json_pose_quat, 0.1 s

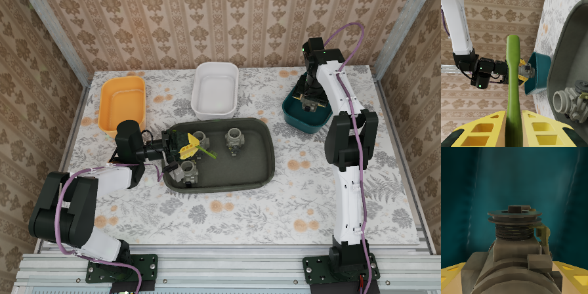R 523 -276 99, 23 -9 -97, -40 -92 -1, 59. L 303 92 187, 19 -98 -8, -12 6 -99, 12. Camera -154 -19 956, 50 4 -86, 1 -100 -5
{"right": {"position": [0.523, -0.276, 0.099], "rotation": [0.022, 0.971, -0.203, 0.125], "gripper": 0.059}, "left": {"position": [0.303, 0.092, 0.187], "rotation": [0.027, -0.110, 0.726, -0.678], "gripper": 0.012}}

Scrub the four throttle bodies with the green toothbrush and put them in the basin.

{"right": {"position": [0.506, -0.250, 0.177], "rotation": [-0.018, 0.981, -0.081, 0.177], "gripper": 0.018}, "left": {"gripper": 0.000}}
